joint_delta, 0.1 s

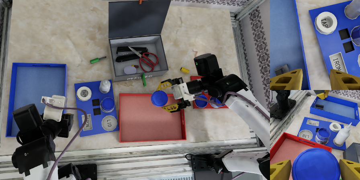R joints 24 96 73 -46 -62 -73, 263 -26 202, -19 87 -45, 95 27 12, 59. L joints 23 55 42 -53 22 25, 221 320 129, 47 -22 -85, -19 -97 14, 32. Camera 153 202 860, 20 -19 -96, -5 -98 19

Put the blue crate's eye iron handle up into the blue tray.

R500500500500500500460 L565527508443440524499
